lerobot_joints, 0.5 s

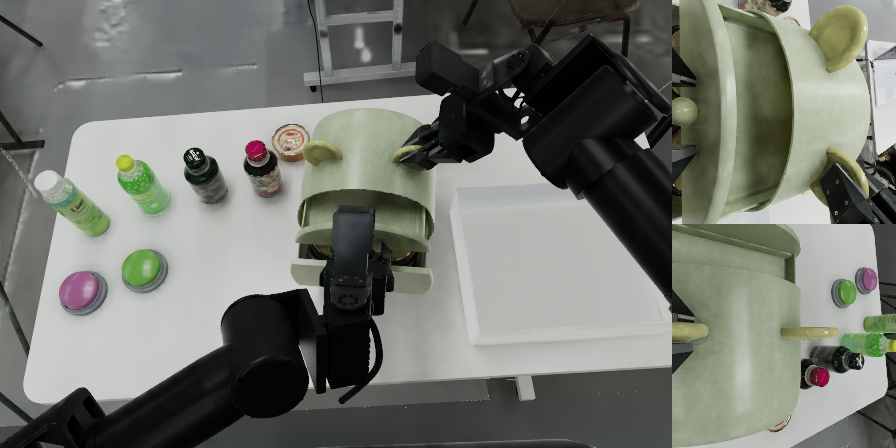R joints -55 -24 47 -68 -2 27 68, 567 -76 261, 7 64 -77, 99 -11 1, 14. L joints -26 26 -57 -111 66 29 67, 439 3 209, 76 -9 -65, -12 -99 0, 42. Camera 150 -1 909, 43 5 -90, 0 -100 -6
{"right_j1.pos": -55.1, "right_j2.pos": -23.8, "right_j3.pos": 47.3, "right_j4.pos": -67.7, "right_j5.pos": -1.7, "right_j6.pos": 26.5, "right_j7.pos": 68.2, "right_grip.pos": 13, "left_j1.pos": -26.2, "left_j2.pos": 25.9, "left_j3.pos": -57.0, "left_j4.pos": -110.8, "left_j5.pos": 66.4, "left_j6.pos": 28.8, "left_j7.pos": 67.0, "left_grip.pos": 40}

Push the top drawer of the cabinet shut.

{"right_j1.pos": -55.1, "right_j2.pos": -23.8, "right_j3.pos": 47.3, "right_j4.pos": -67.7, "right_j5.pos": -1.7, "right_j6.pos": 26.5, "right_j7.pos": 68.2, "right_grip.pos": 0, "left_j1.pos": -32.3, "left_j2.pos": 21.9, "left_j3.pos": -55.3, "left_j4.pos": -101.4, "left_j5.pos": 67.2, "left_j6.pos": 30.3, "left_j7.pos": 62.6, "left_grip.pos": 40}
